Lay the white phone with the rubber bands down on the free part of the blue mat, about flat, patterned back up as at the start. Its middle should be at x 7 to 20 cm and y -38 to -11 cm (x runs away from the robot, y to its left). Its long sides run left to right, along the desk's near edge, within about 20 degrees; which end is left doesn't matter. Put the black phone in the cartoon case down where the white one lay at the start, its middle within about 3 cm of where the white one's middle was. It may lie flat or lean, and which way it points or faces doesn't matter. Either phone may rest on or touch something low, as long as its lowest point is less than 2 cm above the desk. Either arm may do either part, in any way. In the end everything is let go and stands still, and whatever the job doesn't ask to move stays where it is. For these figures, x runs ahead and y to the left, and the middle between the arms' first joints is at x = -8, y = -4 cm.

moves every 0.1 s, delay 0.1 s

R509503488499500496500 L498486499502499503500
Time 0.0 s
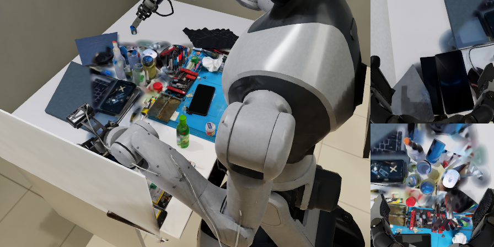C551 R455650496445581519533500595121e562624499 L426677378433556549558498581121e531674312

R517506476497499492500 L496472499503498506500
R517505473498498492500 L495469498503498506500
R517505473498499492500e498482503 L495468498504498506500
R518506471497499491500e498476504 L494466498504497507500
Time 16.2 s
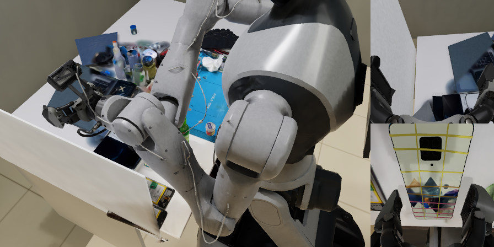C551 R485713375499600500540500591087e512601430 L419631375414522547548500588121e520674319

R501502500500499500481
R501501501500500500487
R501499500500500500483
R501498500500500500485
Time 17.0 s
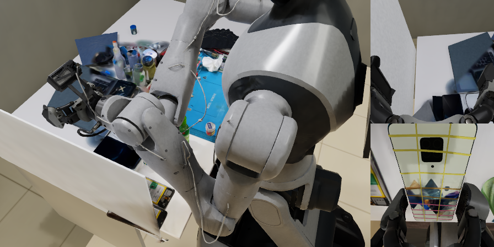C551 R485709374500600501540499592073e512598430 L419631375414522547548500588121e520674319

R497479495
R499492499
hold
hold
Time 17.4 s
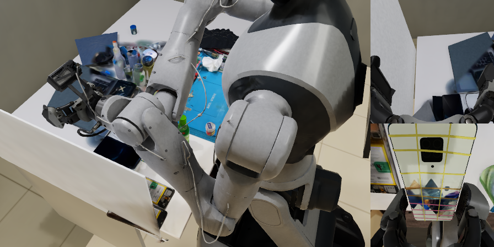C551 R484702373500600501540499592073e512594430 L419631375414522547548500588121e520674319

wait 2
R487497507499498500490
R473494513499495500490
R464493518500496501490
R476496511
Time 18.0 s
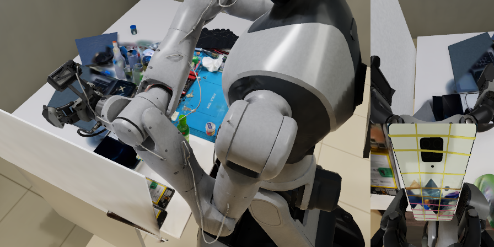C551 R478701376501600500535500594073e512594431 L419631375414522547548500588121e520674319

R476496511500497501490
R472495512499495501490e501496492
R464492518500496502490
R476495513501497501490
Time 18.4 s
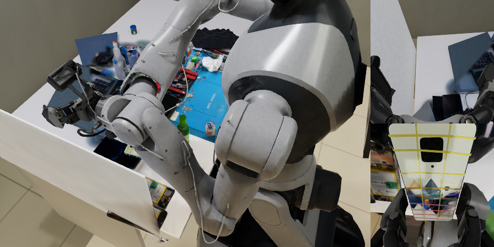C551 R468699381500600499530501595073e513593430 L419631375414522547548500588121e520674319

R480496516501495501490
R479495521500492501490
R477494523500494501490e498507510
R486495527500492501490e499504521
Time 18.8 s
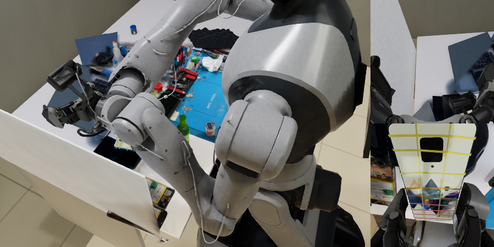C551 R459696388500600499521501598073e513593429 L419631375414522547548500588121e520674319

R496499530499490500490
R501500527500492499490
R505499529500492500490
R511499531500489500490e505494535
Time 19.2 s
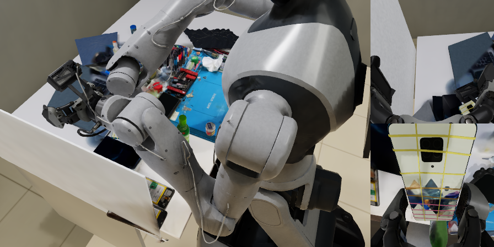C551 R457696398499600498508502600073e513592437 L419631375414522547548500588121e520674319

R514500537501488500490e507494539
R510500520498494499490
R511500521499493499490
R513500528500489500490
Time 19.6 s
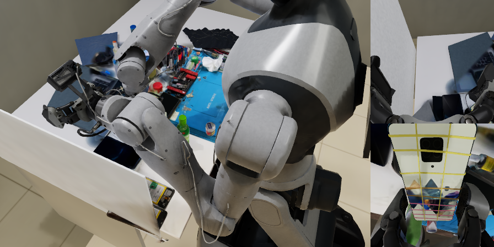C551 R462696409500600498494502600073e515590448 L419631375414522547548500588121e520674319

R516501536501489500490
R510500524501494500490e508496520
R512500522500493500490e509496521
R518502524499488500490
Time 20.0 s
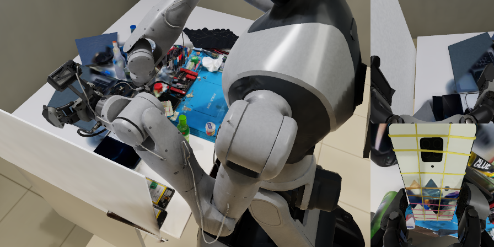C551 R466696420500600499480501598073e519586456 L419631375414522547548500588121e520674319

R520502528500488500490
R522502526501488500490
R526502525501486500490
R522502520500489499490
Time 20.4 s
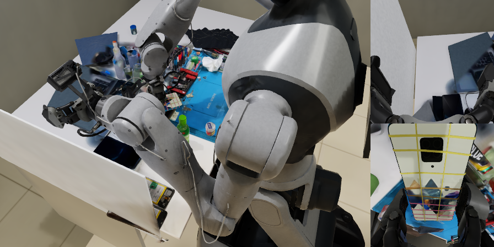C551 R475697430499600499462501592073e524582464 L419631375414522547548500588121e520674319

R524503516500488500490e513495518
R529504515500485501490e515494518
R527504510500489499490
R526504510500489499490
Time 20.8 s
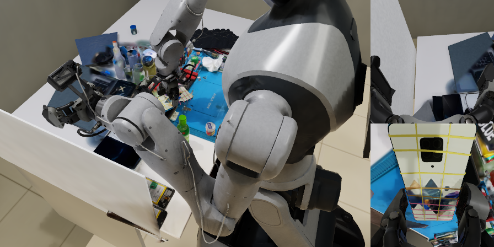C551 R485698436500600499445501584073e529579470 L419631375414522547548500588121e520674319

R530505509500485500490
R529504508501489500490
R528504508500489500490
R531505510500486500490
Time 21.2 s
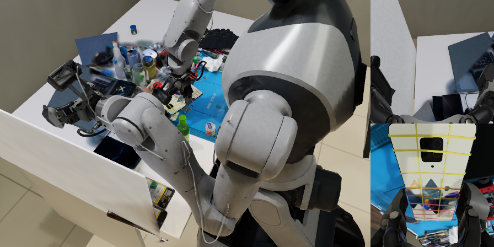C551 R496700439499600499431500573073e533576473 L419631375414522547548500588121e520674319

R528504508501489499490
R529504507501488499490e511499511
R532506509500485500490e513499513
R528505507499490499490
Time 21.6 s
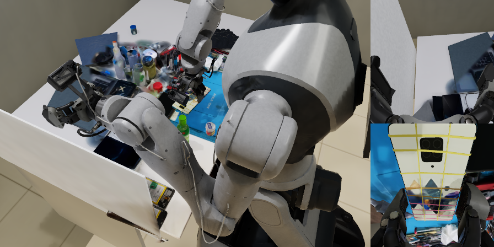C551 R507702443499600500418499558073e536574476 L419631375414522547548500588121e520674319

R521511506500491499490
R519518505500489500490
R520524504500490499490
R516525502500492499490
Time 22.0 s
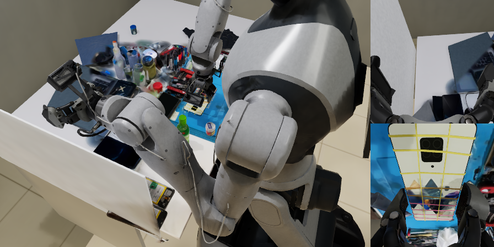C551 R515707445498600499411499545073e538576478 L419631375414522547548500588121e520674319

R509518501500496499490
R504511501
R500505501501500500514
R501502501
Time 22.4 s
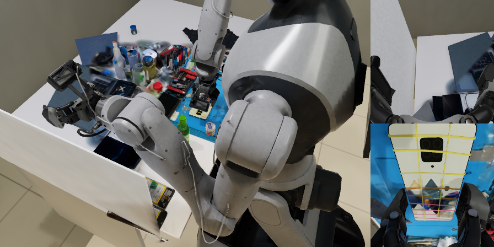C551 R518713445499600499408499540074e535580478 L419631375414522547548500588121e520674319

R501497501500500499517
R501493500500500499508
R500480500
R501469500e522478507
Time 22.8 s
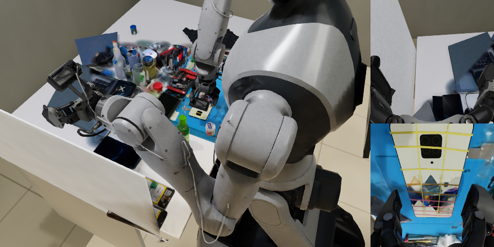C551 R518711445500600500409500540090e536578478 L419631375414522547548500588121e520674319

R499478501e517486507
R498492500
hold
hold
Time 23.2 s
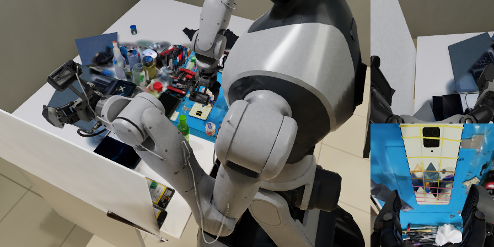C551 R518704445499600500408499540091e540574479 L419631375414522547548500588121e520674319

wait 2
R487498495500500501500
R473496490500501501500
R464496488500501502500
R477498492
R477498492500501502500
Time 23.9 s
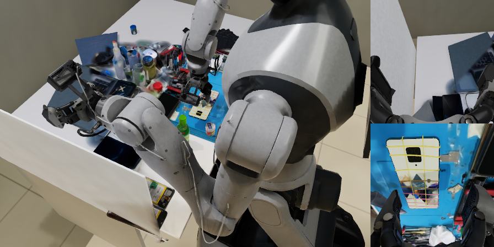C551 R508702442498600500409498542091e537574476 L419631375414522547548500588121e520674319

R472497489
R464495487500501502500
R477498492
R477498492500501501500e492508497
